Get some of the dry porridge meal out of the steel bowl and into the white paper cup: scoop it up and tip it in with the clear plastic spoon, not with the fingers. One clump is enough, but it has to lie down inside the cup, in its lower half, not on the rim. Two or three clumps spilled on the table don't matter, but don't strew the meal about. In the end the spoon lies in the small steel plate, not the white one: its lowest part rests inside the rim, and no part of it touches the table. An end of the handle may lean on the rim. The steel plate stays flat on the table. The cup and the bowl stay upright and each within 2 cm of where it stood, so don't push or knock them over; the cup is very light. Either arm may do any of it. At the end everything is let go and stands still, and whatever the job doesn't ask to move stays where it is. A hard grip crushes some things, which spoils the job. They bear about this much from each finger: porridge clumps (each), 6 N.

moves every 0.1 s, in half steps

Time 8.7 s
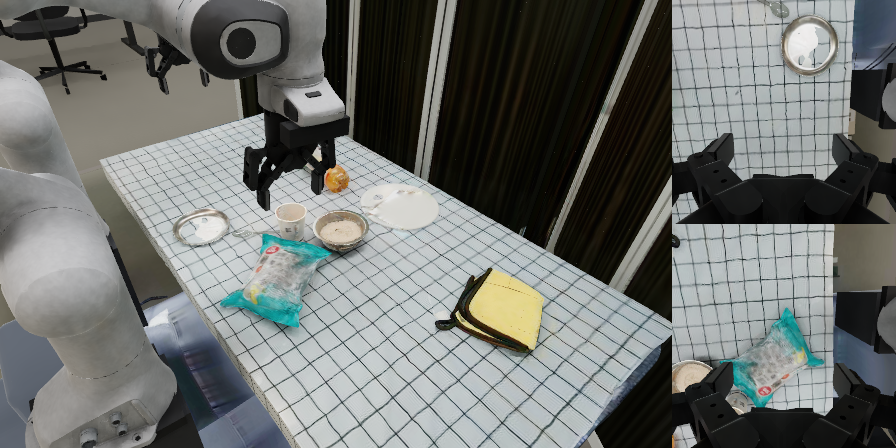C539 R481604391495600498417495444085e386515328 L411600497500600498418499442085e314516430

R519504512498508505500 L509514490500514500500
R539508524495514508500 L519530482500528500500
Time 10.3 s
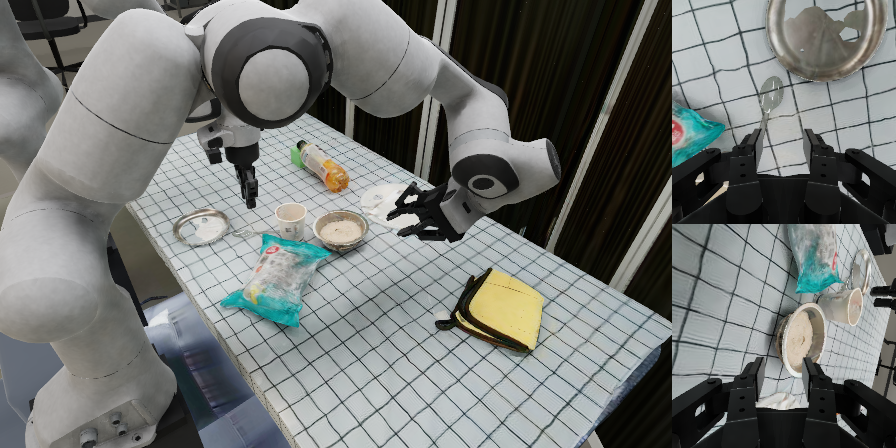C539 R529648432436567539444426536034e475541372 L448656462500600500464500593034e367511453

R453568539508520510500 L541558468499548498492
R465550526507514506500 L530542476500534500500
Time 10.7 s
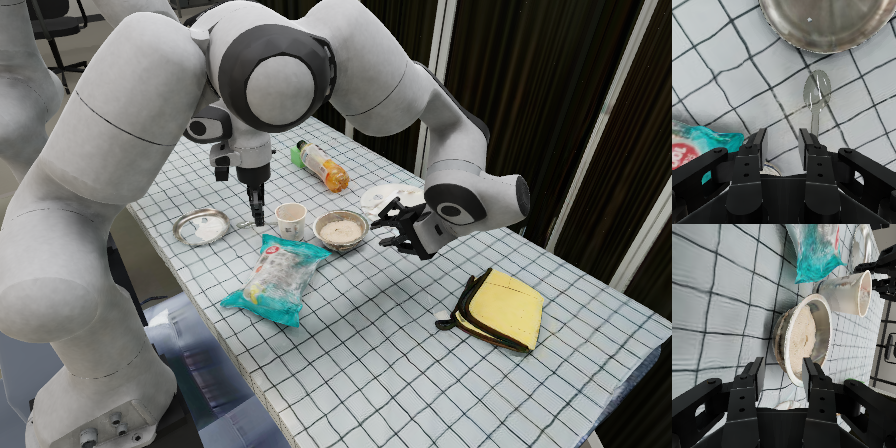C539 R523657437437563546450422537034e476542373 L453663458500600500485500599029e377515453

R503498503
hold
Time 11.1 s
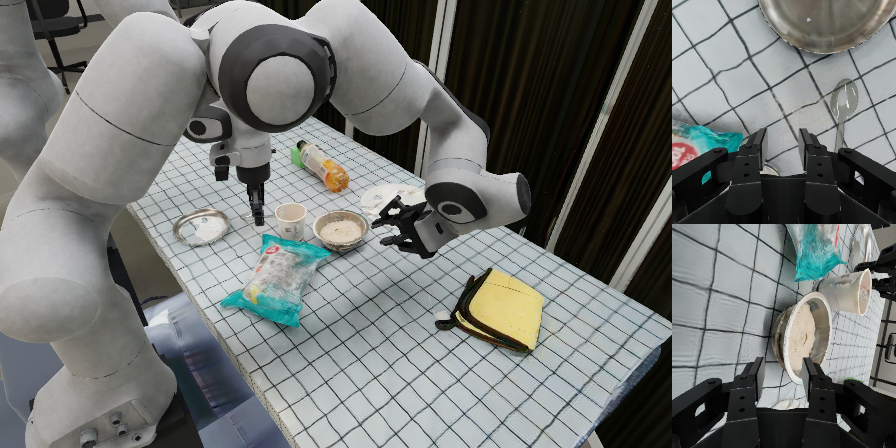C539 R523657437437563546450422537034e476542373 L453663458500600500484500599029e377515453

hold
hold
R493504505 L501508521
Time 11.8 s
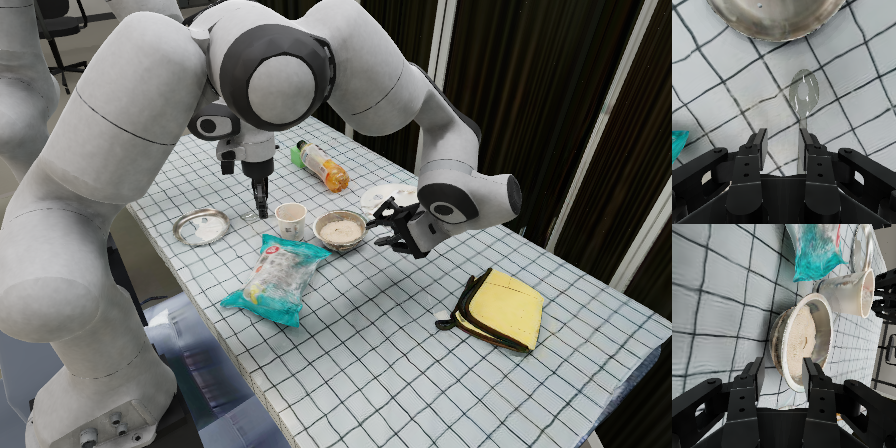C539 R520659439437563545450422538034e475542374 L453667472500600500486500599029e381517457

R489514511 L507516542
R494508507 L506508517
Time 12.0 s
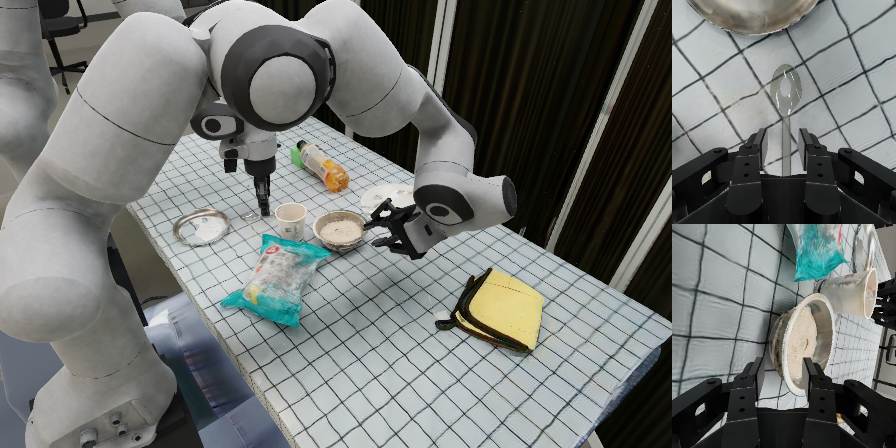C539 R519661440437563545450422538034e475542374 L454669475500600500486500599029e382518459

R500502504 L504504505
L504502499
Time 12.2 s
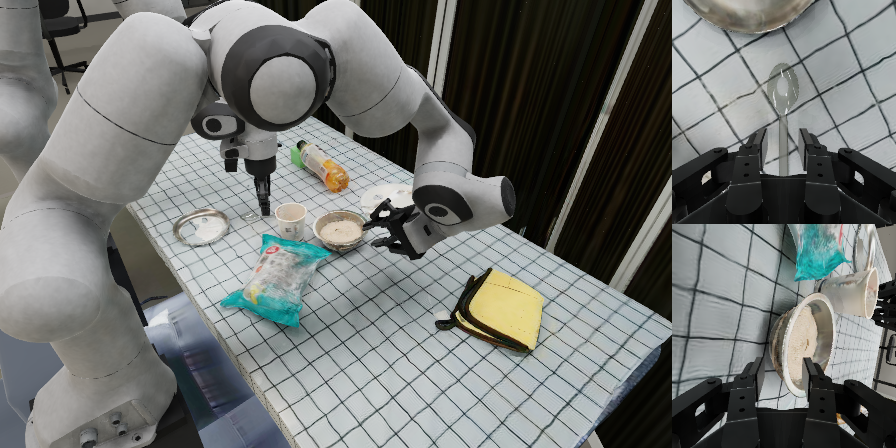C539 R519661440437563546450422538034e475542375 L454669475500600500487500599029e382518459

L504502499
hold
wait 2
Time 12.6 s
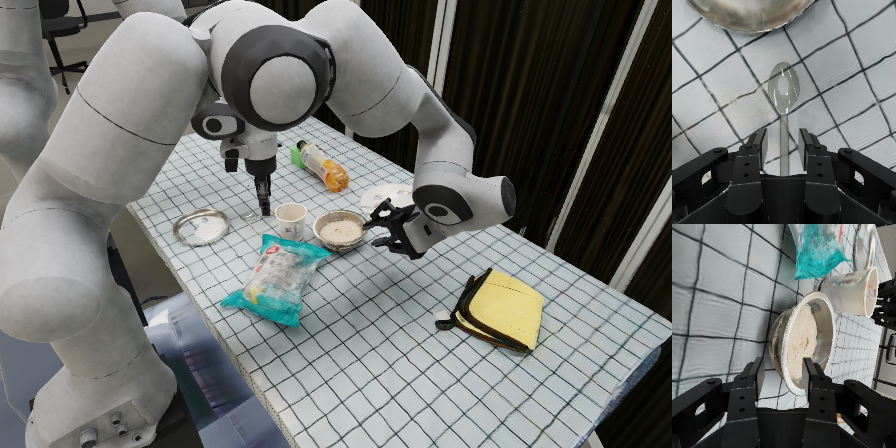C539 R519661440437563546450422538034e475542375 L454669475500600500487500599029e382518459

hold
hold
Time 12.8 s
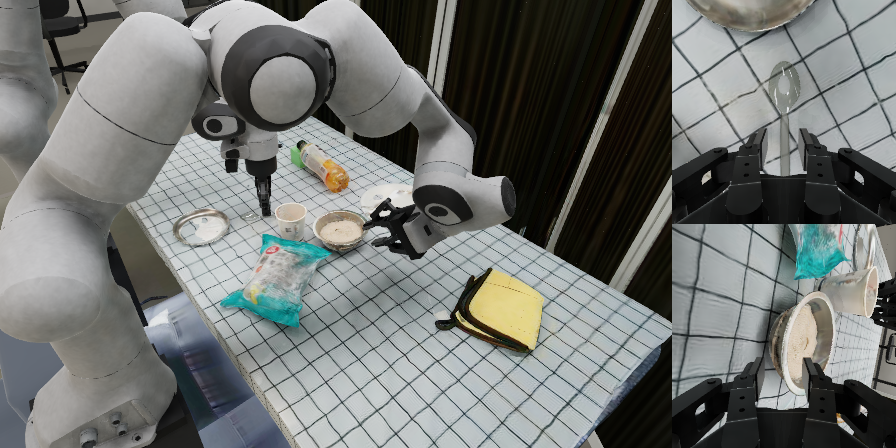C539 R519661440437563546450422537034e475542375 L454669475500600500487500599029e383519459

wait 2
R496504501 L500504500
R491508505 L500510500
R493508505 L500508500
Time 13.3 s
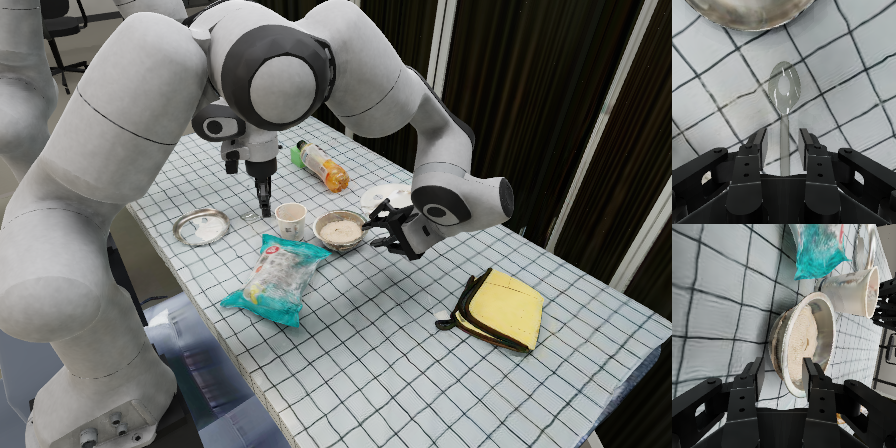C539 R518661441437563546450422537034e475542375 L454670475500600500487500599029e383519459

R494508507 L501508502
R494508507 L501506502
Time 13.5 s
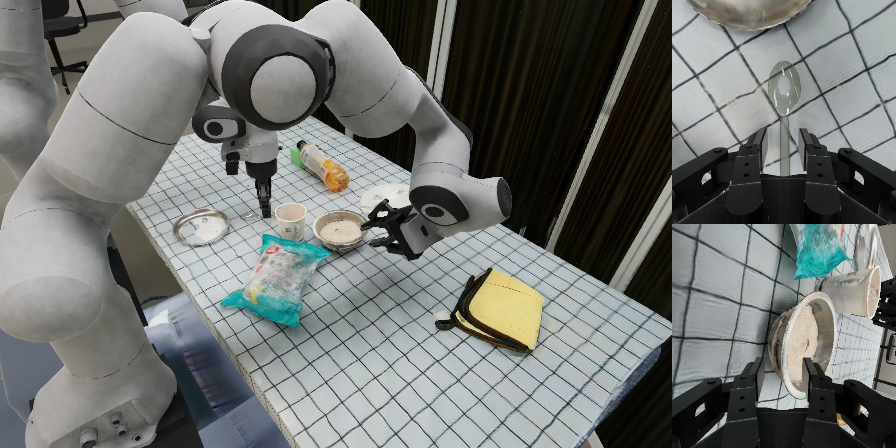C539 R518662441437563546450422538034e475543375 L454671475500600500486500599029e384519459

R493508505 L501506502
R491508505 L500508500
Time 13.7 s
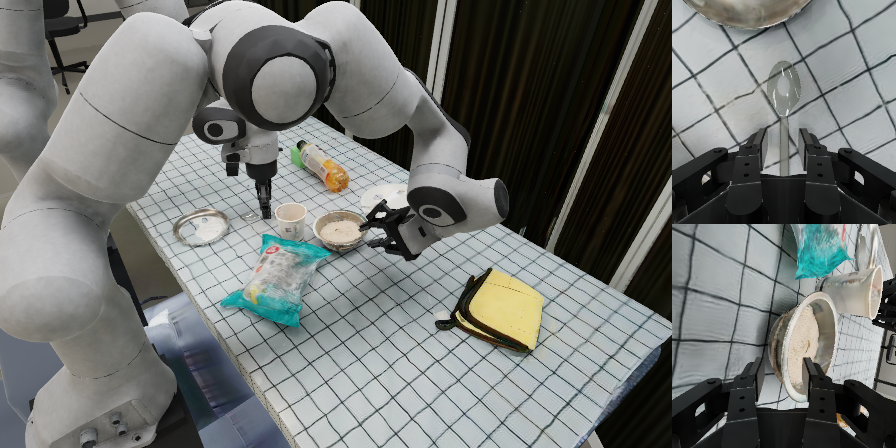C539 R517663442437563546450422538034e475543376 L454671475500600500486500599029e385520459

R491508505 L500508500500498500500
R493506505 L500506500
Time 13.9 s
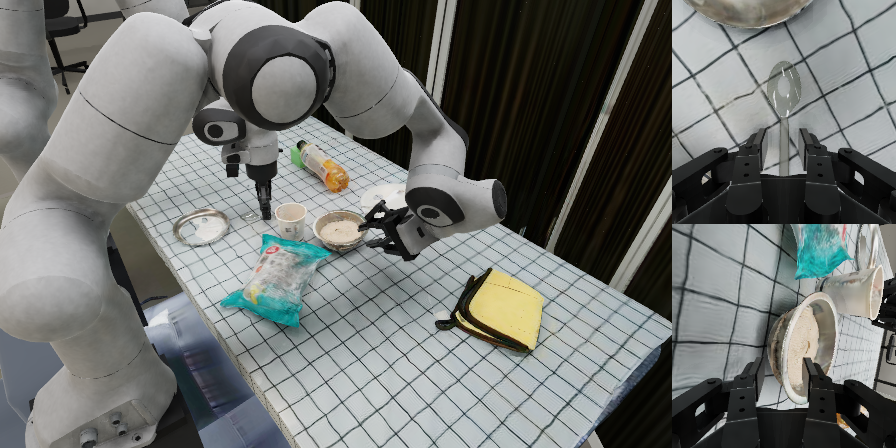C539 R516663442437563546450422537034e475543376 L454672475500600500486500599029e385520460

R494508507 L500508500
R494508507 L500508500
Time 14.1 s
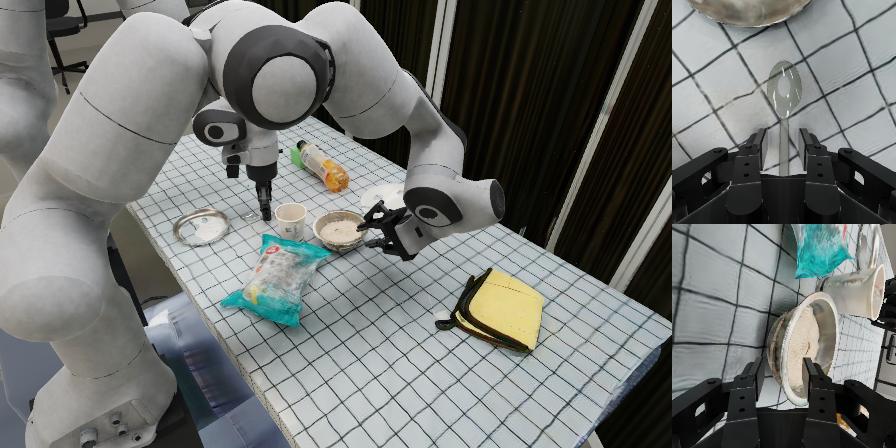C539 R515664443437563546450422538034e475543376 L454673475500600500486500599029e386521460

R493508505 L500508500
R497504503 L503506501
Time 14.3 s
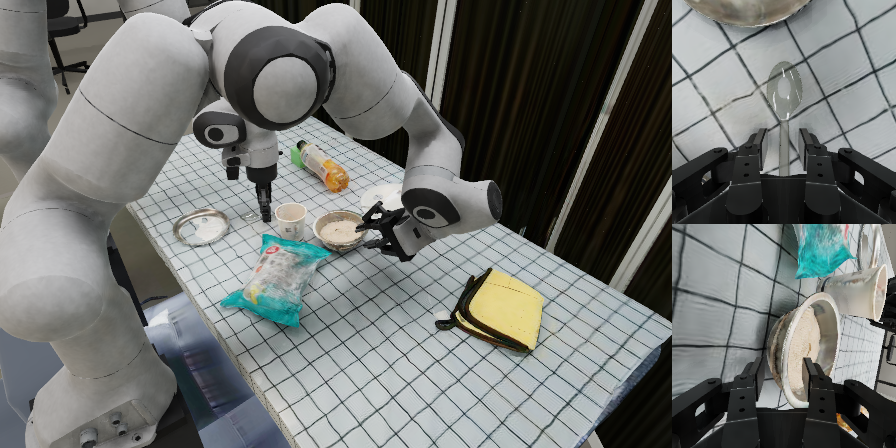C539 R515665443437563546450422538034e475543376 L454674475500600500486500599029e387521460

L503504501
L500506500
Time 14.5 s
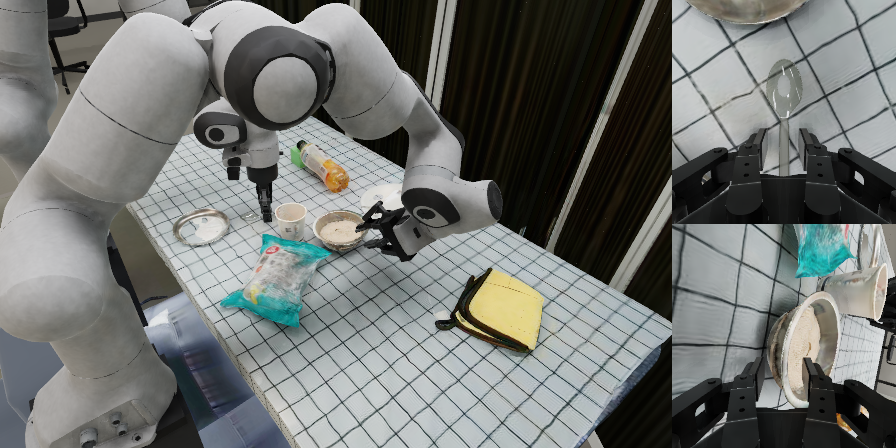C539 R515664443437563546449422537034e475543376 L454674475500600500486500599029e387521460

L498508501
L500500500
hold
L500498500
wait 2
L500496500
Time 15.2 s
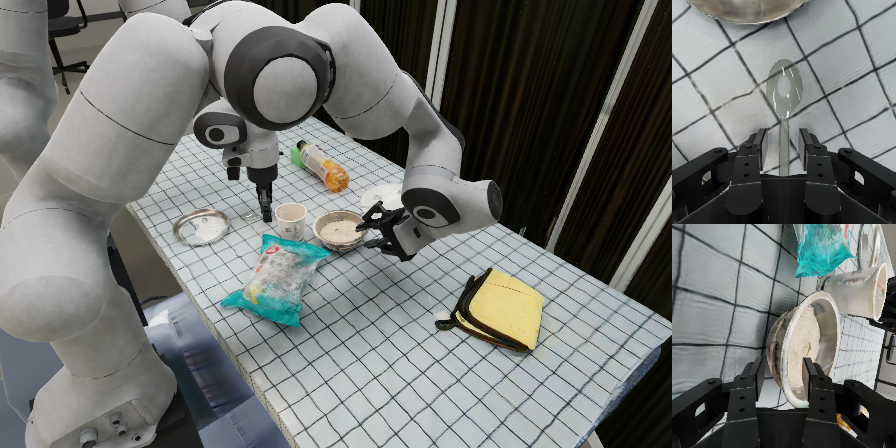C539 R515664443437563546450422537034e475543376 L454674475500600500485500599029e387521460

R500500500500500500466 L500496500500500500472
R500500500500500500466 L498498501500500500472
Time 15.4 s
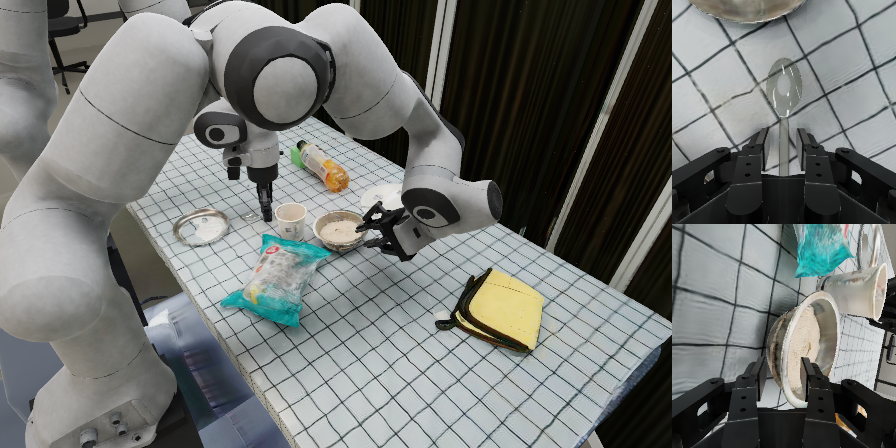C539 R515664443437563546450422537026e475543376 L454674475500600500485500599020e387521460

R500500500500500500469 L497498499500500500475
R500500500500500500479 L497498499500500500484
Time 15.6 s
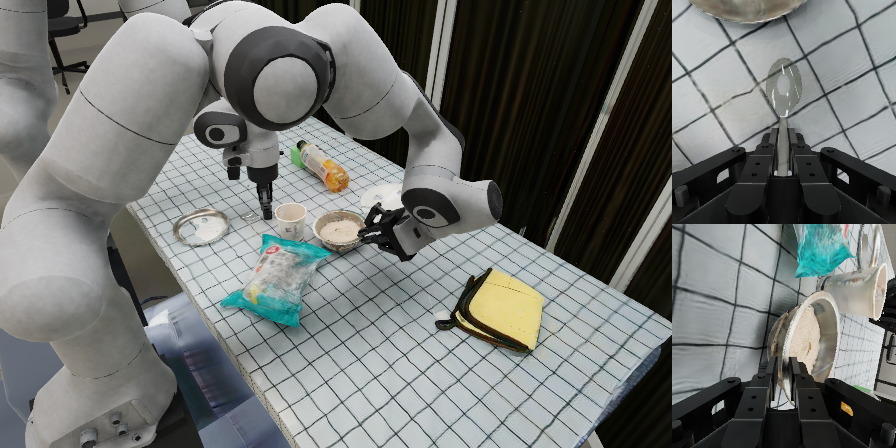C539 R515664443437563546450422537010e475543376 L454674475500600500485500599008e387521460

R500500500500500500488 L497500499500500500493
R500500500500500500492 L497498499500500500492
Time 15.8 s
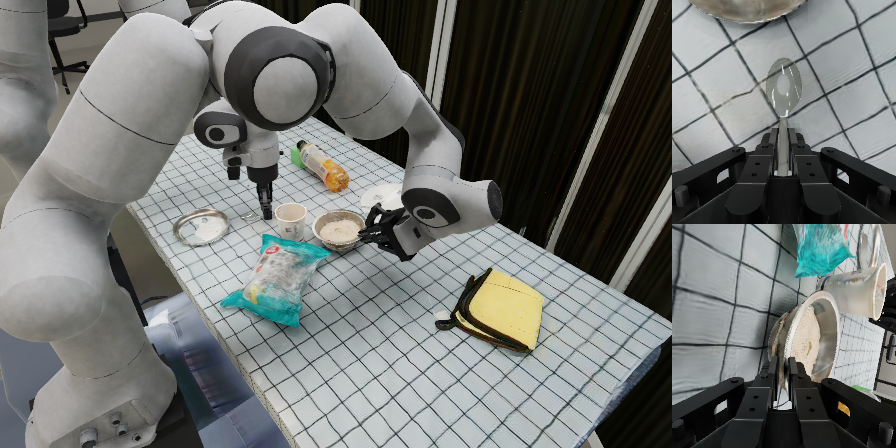C539 R515664443437563546450422537008e475543376 L454674475500600500485500599008e387521460

R500500500500500500492 L497498499500500500492
R500500500500500500492
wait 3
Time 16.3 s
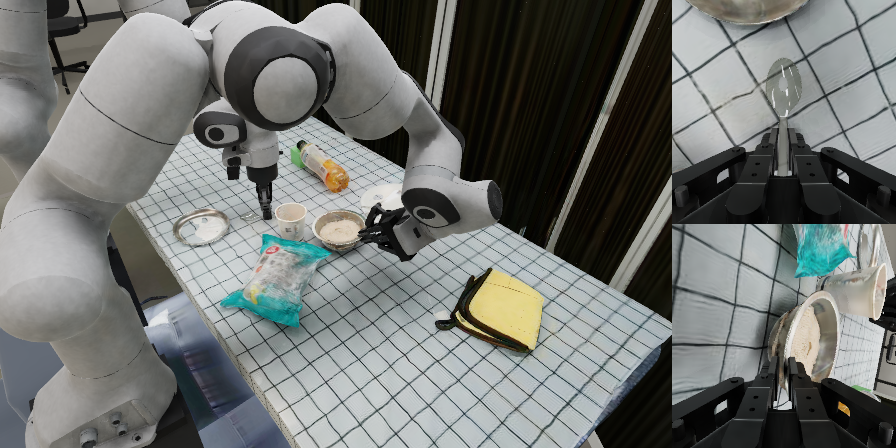C539 R515664443437563546450422537008e475543376 L454674475500600500485500599008e387521460

hold
L498478501
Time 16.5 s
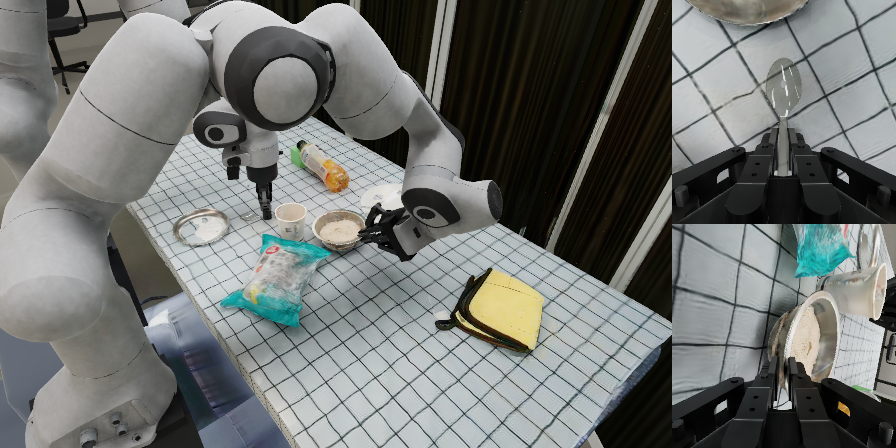C539 R515664443437563546450422537008e475543376 L454673475500600500485500599008e386520460

L500454500
L500410500
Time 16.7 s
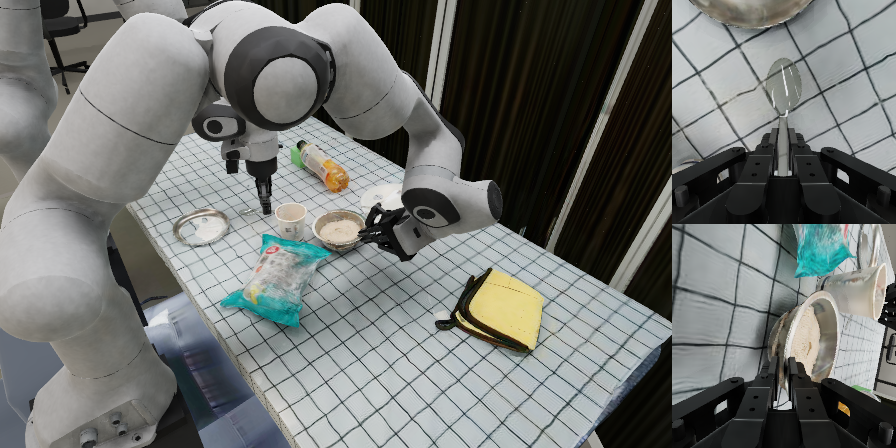C539 R515664443437563546450422537008e475543376 L454667475501600500485500599008e381518459

L500384500499498503492
L514384497501482502492
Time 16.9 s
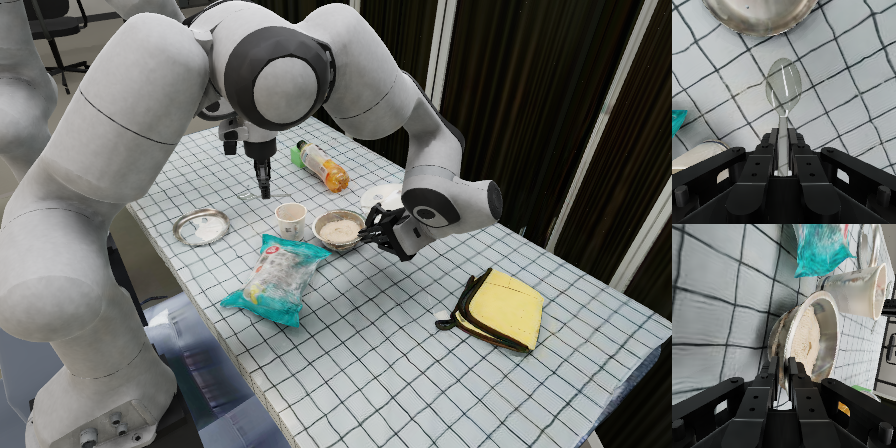C539 R515664443437563546450422537008e475543376 L455654475500600500482500598008e372513457

L528400494500466500492
L550444486501450497492
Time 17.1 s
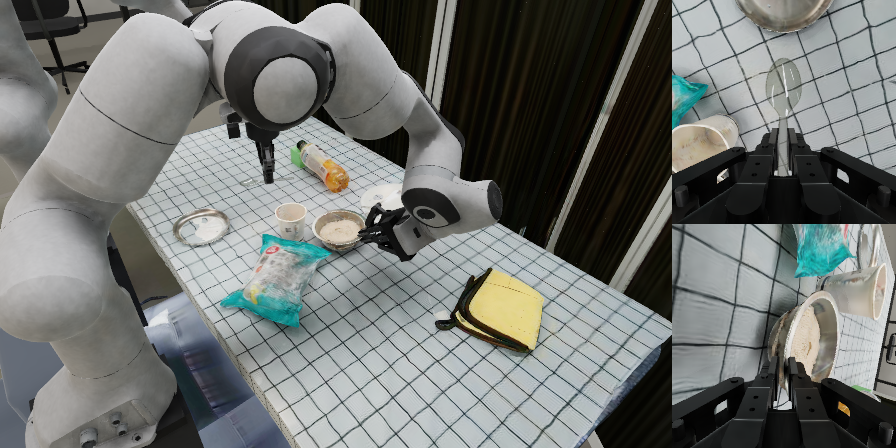C539 R515664443437563546450422537008e475543376 L459644475501600501467500594008e367511455

L560470484501436497492
L567488484503432497492
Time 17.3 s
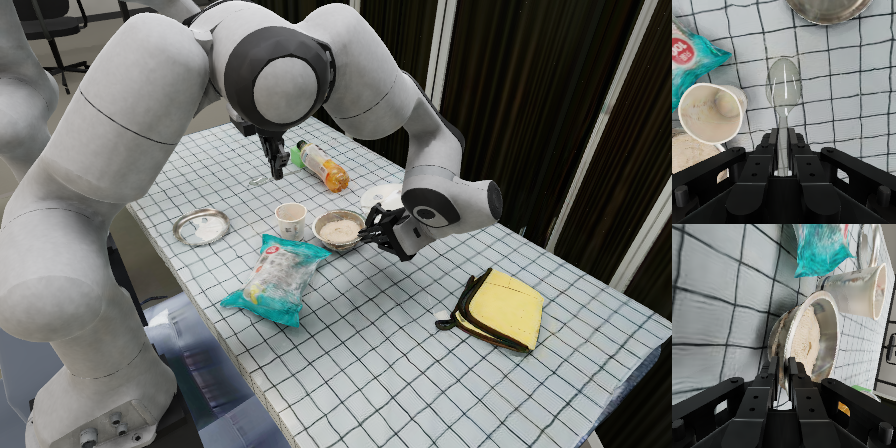C539 R515664443437563546450422537008e475543376 L465642473503600502444500583008e368512455

L570492487503434497492
L574494487505434496492
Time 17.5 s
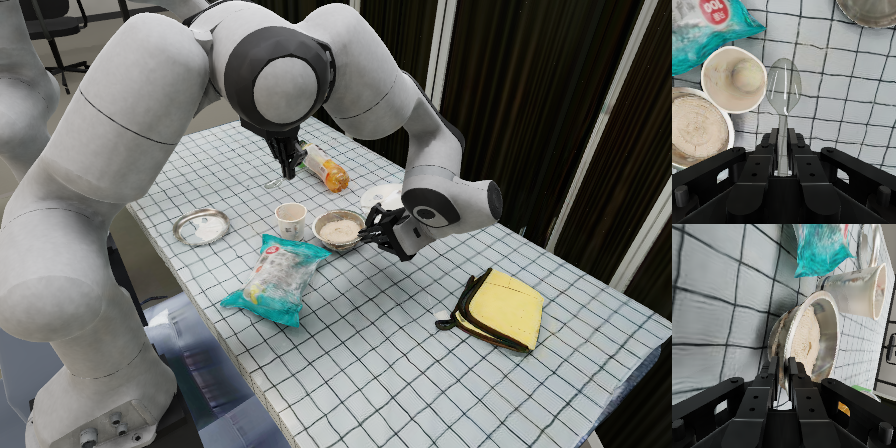C539 R515664443437563546450422537008e475543376 L472641472504600503425501566008e373513455

L578496486506432498492
L592506483511434496492
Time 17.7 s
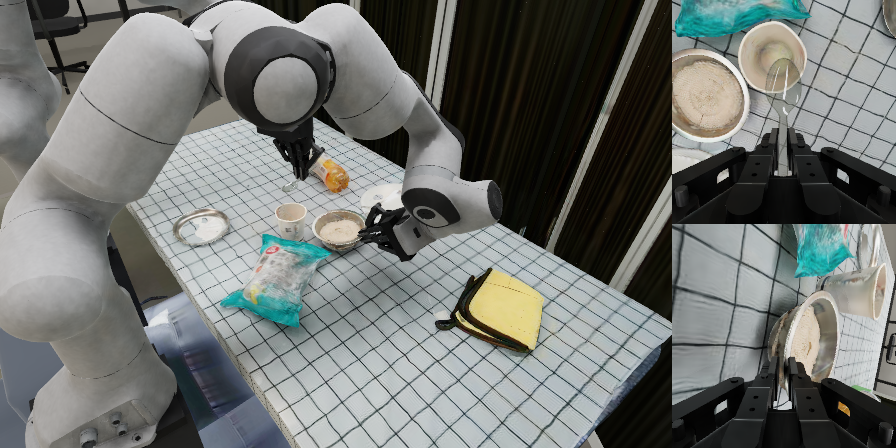C539 R515664443437563546450422537008e475543376 L480640470504600507410501544008e378516454

L604514481516434496492
L602534481516436498492
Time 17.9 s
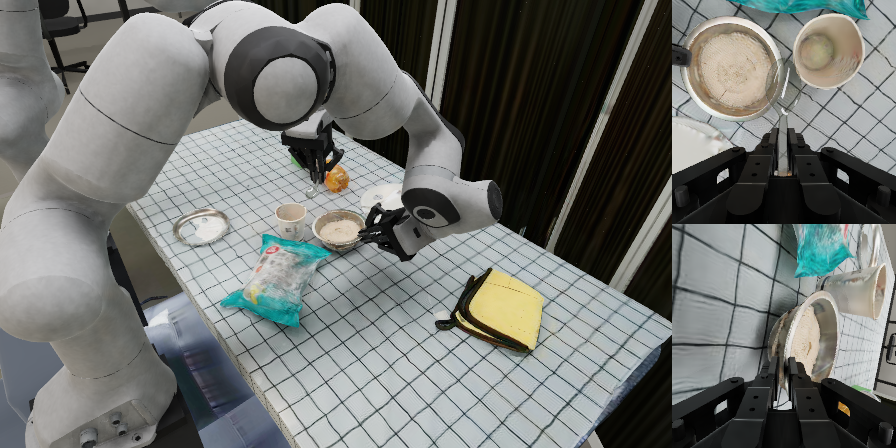C539 R515664443437563546450422537008e475543376 L491642467503599513402500521008e387521453

L596546483517438500492
L558556495511458500492
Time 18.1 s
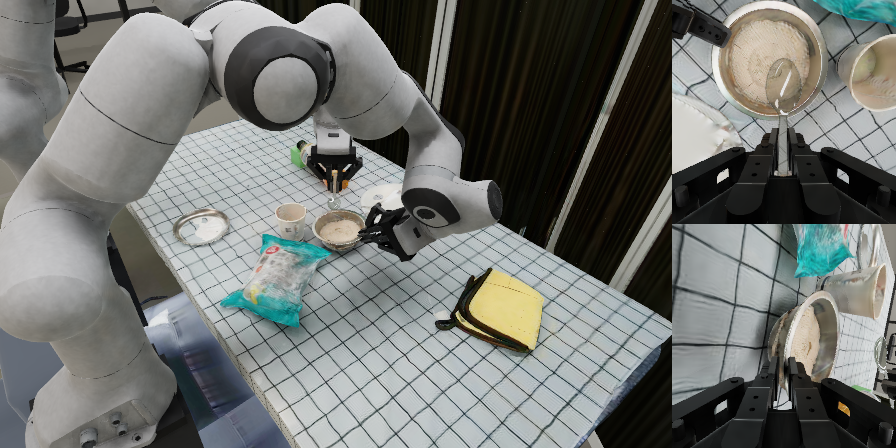C539 R515664443437563546450422537008e475543376 L499648466500598519400500500008e396527451

L523556500504478500492
L500530504500492500492
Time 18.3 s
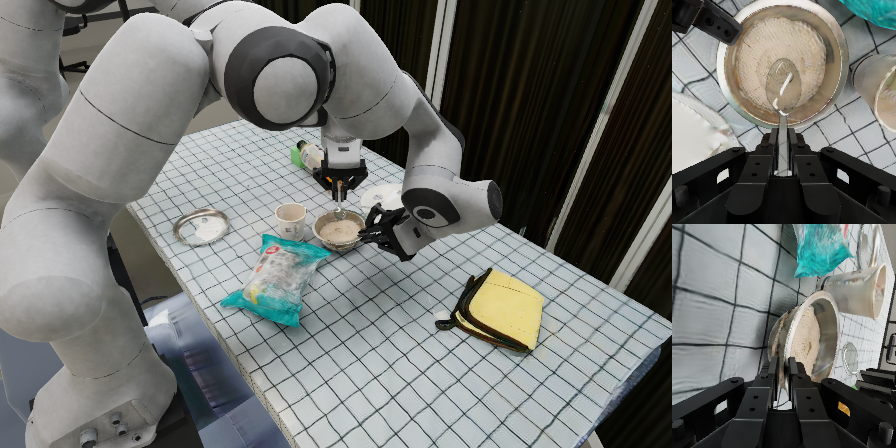C539 R515664443437563546450422537008e475543376 L501653466498598520400500494008e400530450

L503506503
L503496497
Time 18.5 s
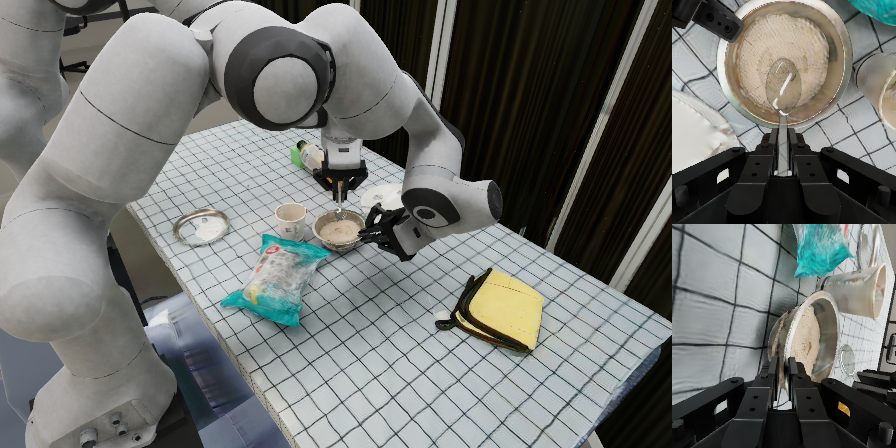C539 R515664443437563546450422537008e475543376 L501653466499598520400500494008e400531450

hold
hold
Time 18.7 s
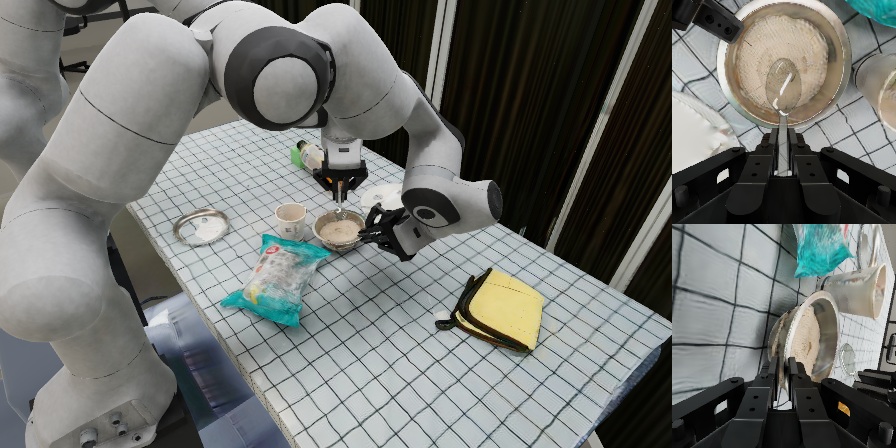C539 R515664443437563546450422537008e475543376 L501653466499598520400500494008e400531450

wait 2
L500500500524500502492
L502500499548500503492
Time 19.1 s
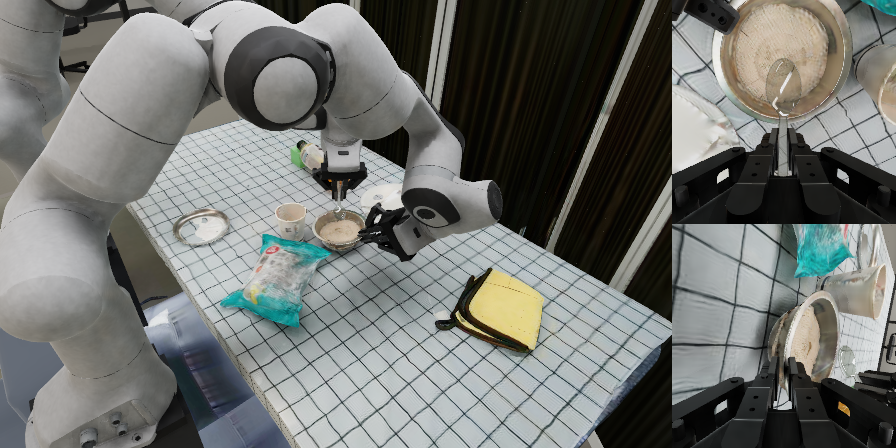C539 R515664443437563546450422537008e475543376 L500653467498597525400500494008e400531449

L505502485561500503492
L507506485561500503492
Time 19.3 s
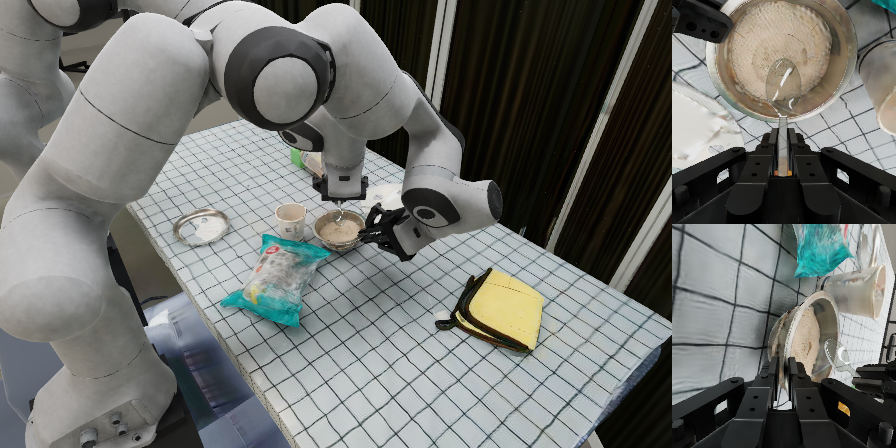C539 R515664443437563546450422537008e475543376 L500653464497586551400499494008e402534439

L504510500552498502492
L507512497541498502492
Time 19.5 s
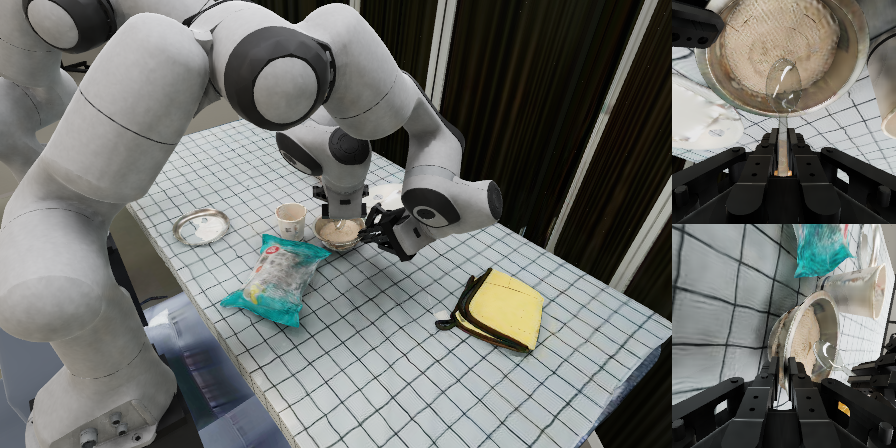C539 R515664443437563546450422537008e475543376 L500655464496576565400500494008e405539432

L505518496522500502492
L504520500511500500492
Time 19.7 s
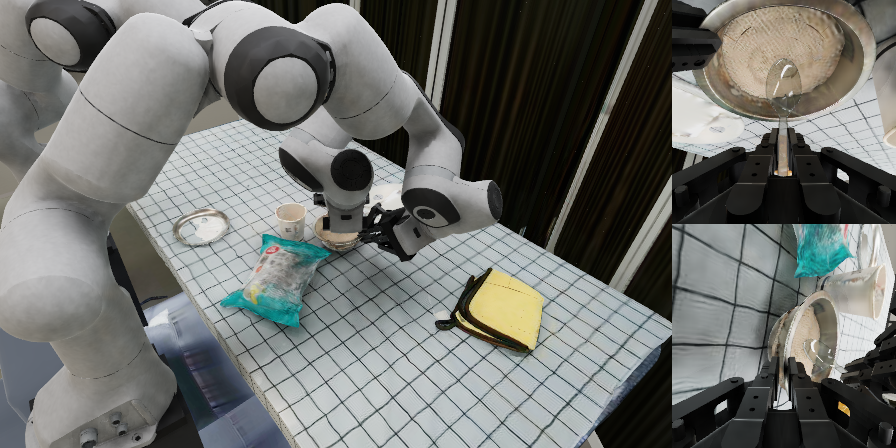C539 R515664443437563546450422537008e475543376 L501657463495571570400499494008e407542429

L502522506
L505522502
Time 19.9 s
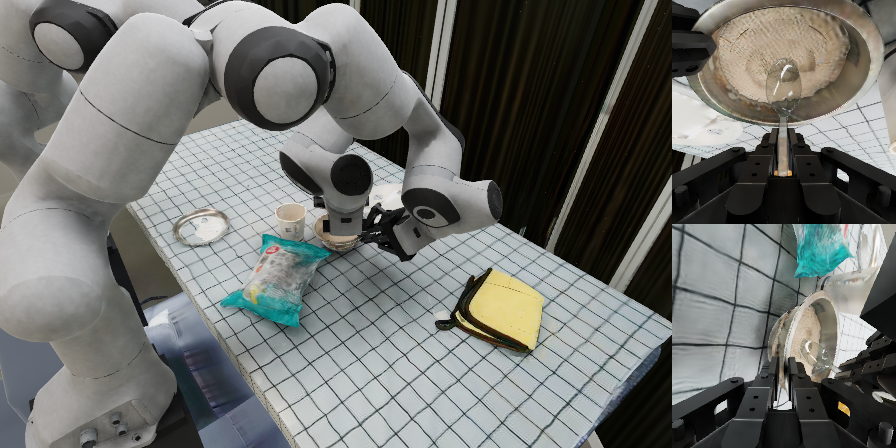C539 R515664443437563546450422537008e475543376 L501659464495570571400500494008e407544429

L505516496
L502510495
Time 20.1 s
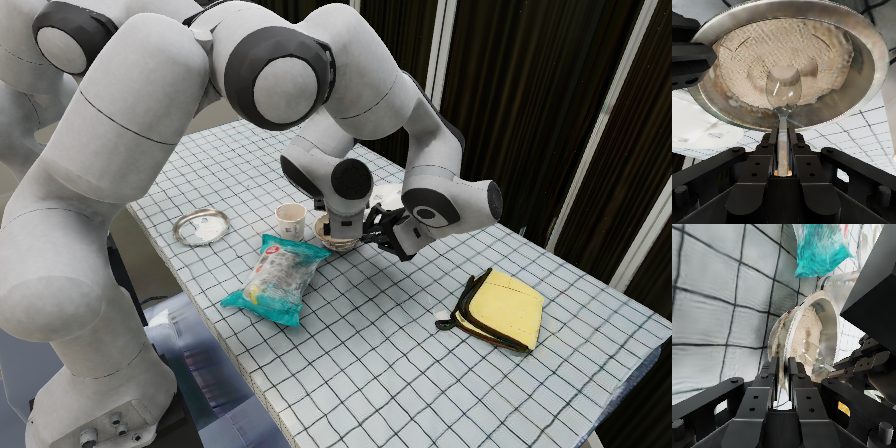C539 R515664443437563546450422537008e475543376 L501660464495570571400500494008e408545429

L504506492496500500492
L506506487494500500492
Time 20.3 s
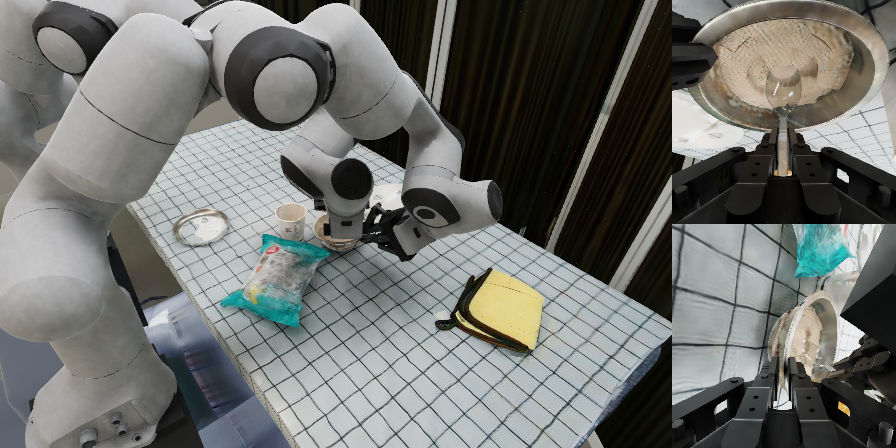C539 R515664443437563546450422538008e475543376 L501660464495571571400500494008e408545429

L505506485489500500492
L504506488489500498492
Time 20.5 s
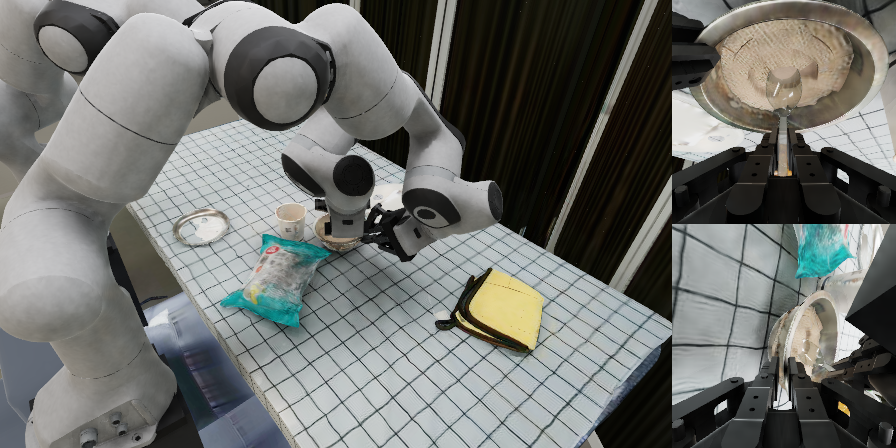C539 R515664443437563546450422538008e475543376 L501660463495572569400499493008e408544430

L503504490484500497492
L502502493480502499492
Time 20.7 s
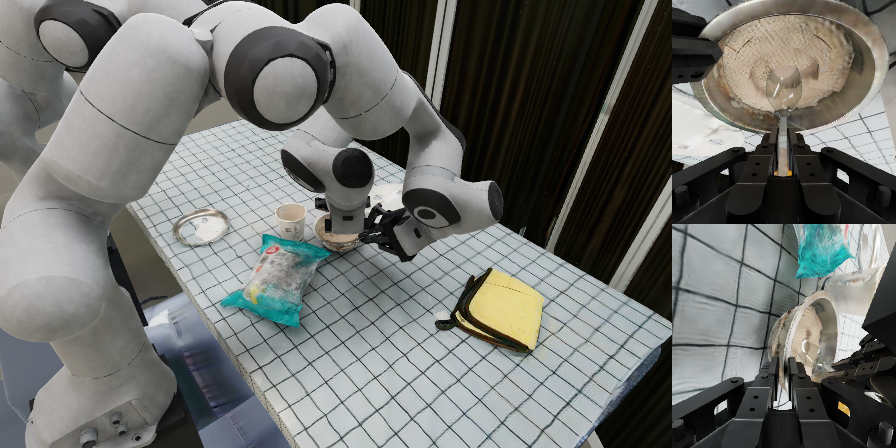C539 R515664443437563546450422538008e475543376 L502660464495576565400500493008e407543431

L501502491478502499492
L501500491478500498492
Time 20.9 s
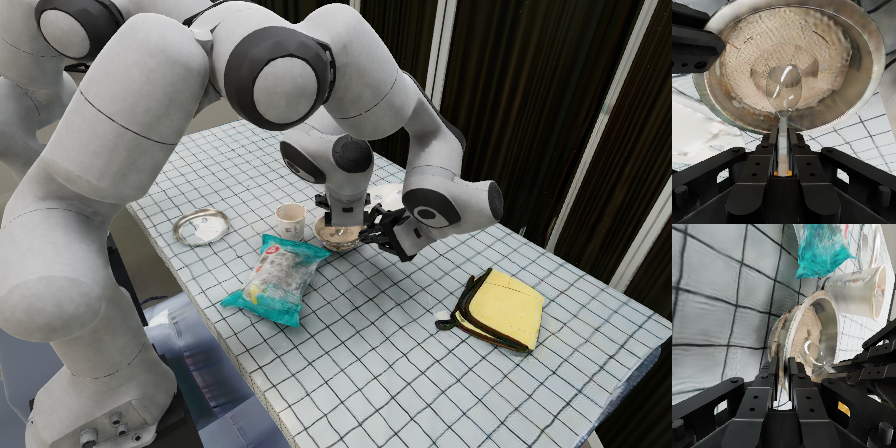C539 R515664443437563546450422537008e475543376 L502660464496579561400500494008e407541434

L500506489480500499492
L500510487482500498492
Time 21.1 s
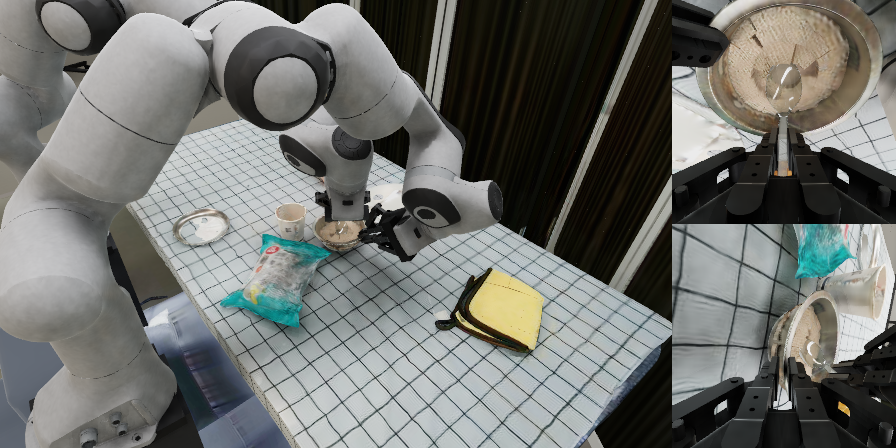C539 R515664443437563546450422537008e475543376 L502660464496584554400500493008e406540436

L500512483482500498492
L500514477482502498492
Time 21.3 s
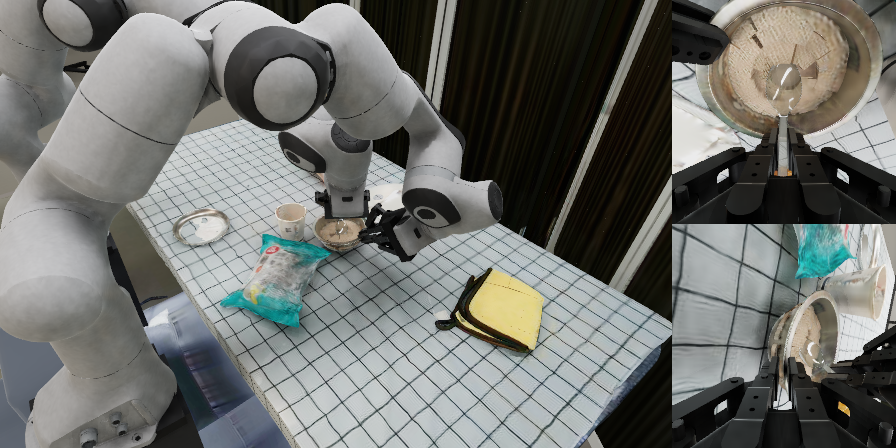C539 R515664443437563546450422537008e475543376 L502661464496586550400500493008e406539438

L502514471480502499492
L503514467478500499492
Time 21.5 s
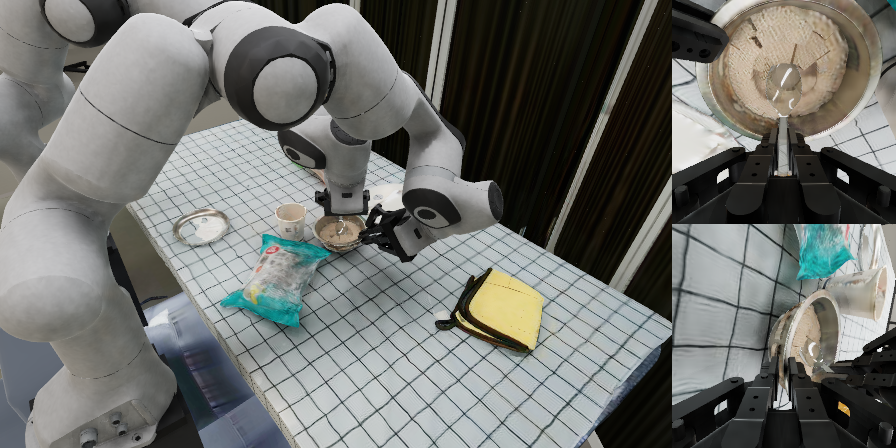C539 R515665442437563546449422538008e475543376 L502662463497589546400500493008e406538440

R498498505 L503514467478500499492
R496498508 L503512467480500497492
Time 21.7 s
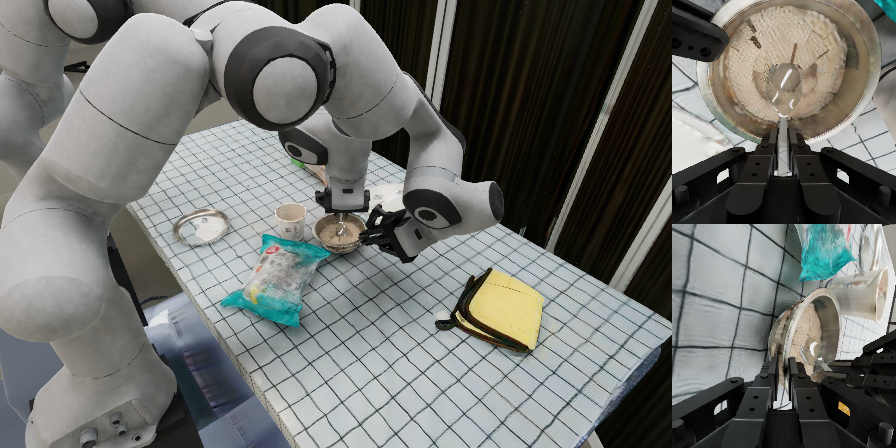C539 R515665442437563546449423538008e475543376 L502663463496591540400499493008e406538442

R497498510 L502510465483502496492
R495496510 L502510461484502497492
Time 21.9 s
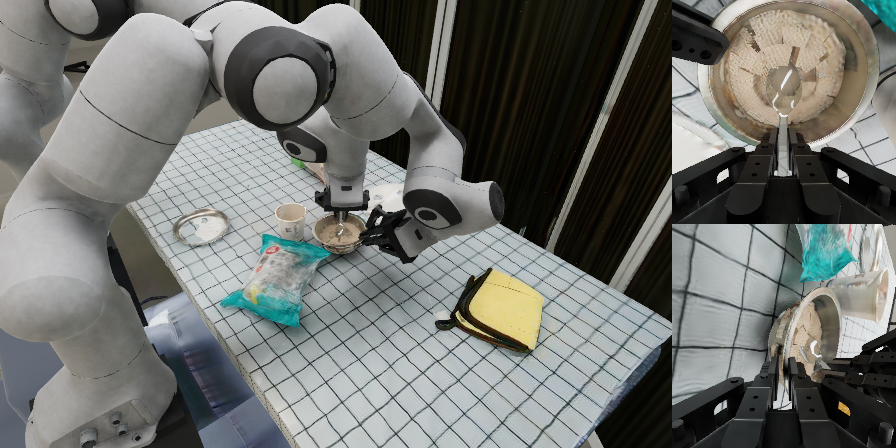C539 R515665442437563545449423537008e475543376 L502663462497593537400500493008e406537443

R495496510 L504508464485500499492
R496496512 L504508464482500498492
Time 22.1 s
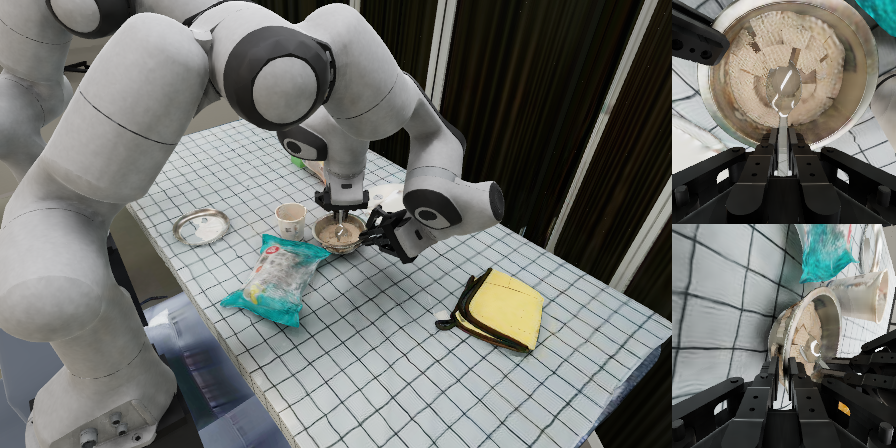C539 R515665442437563545449423537008e475543376 L501663462497594533400499493008e405537445

R496498512 L505506468478502498492
R497498514 L505504473473502497492
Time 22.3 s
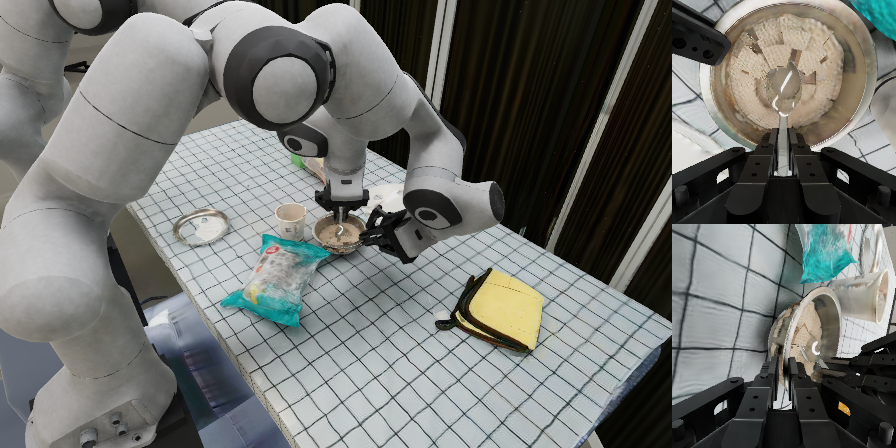C539 R515665442437563545449423537008e475543376 L502664461497596527400499494008e405537447

R497498514 L504500477471500496492
R497498514 L503496484471500496492
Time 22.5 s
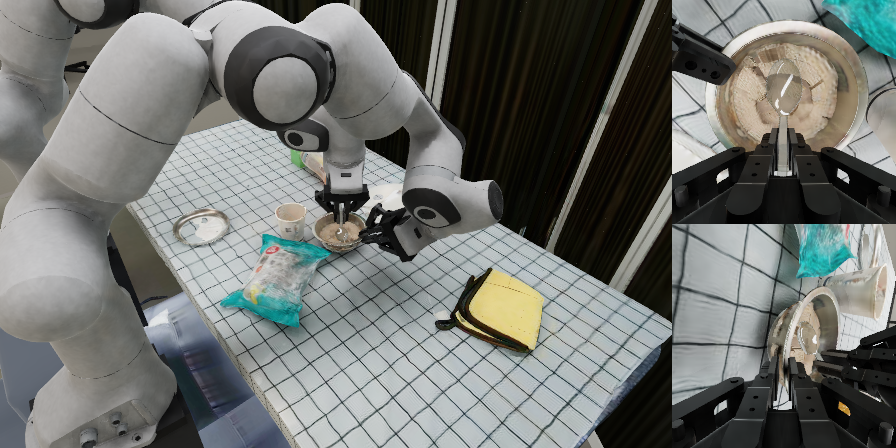C539 R515664443437563546449422537008e475543376 L502664459498599516400500494008e405536450

R496500501 L501490504475500496492
R502500495 L498488511474500499492
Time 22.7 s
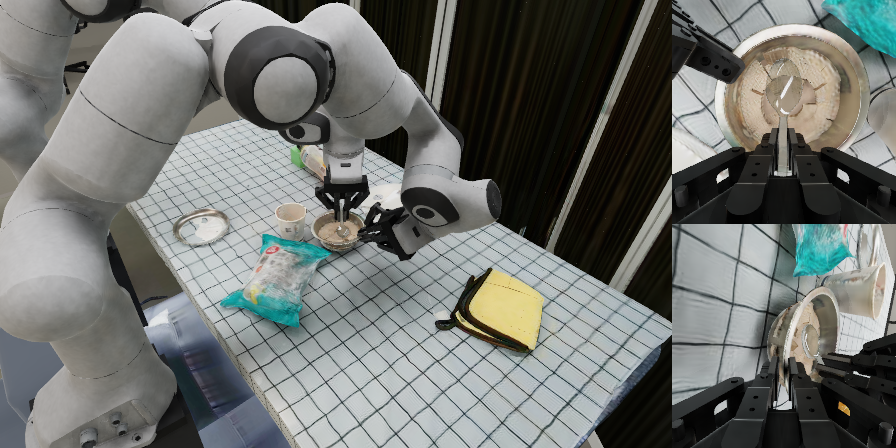C539 R515664444437563546450422537008e475543376 L502663460499600510400500493008e404535453

R502500495 L498486505476500498492
R502500495 L499486503476502498492
